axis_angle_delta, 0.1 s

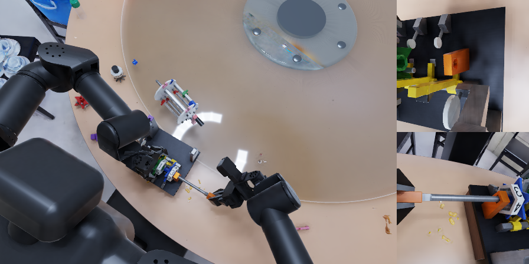R 224 -251 113, -45 47 -76, 86 1 -51, 14. L 220 -17 127, 15 -26 -95, 99 1 15, 83. Camera 162 -221 1010, 26 16 -95, 52 -85 0

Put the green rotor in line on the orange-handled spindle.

right position: 0.0 0.0 0.0; rotation: -0.28 0.93 0.24 0.1; gripper: 0.0
left position: 0.2 0.1 -0.9; rotation: 0.64 0.76 0.13 0.2; gripper: 4.2
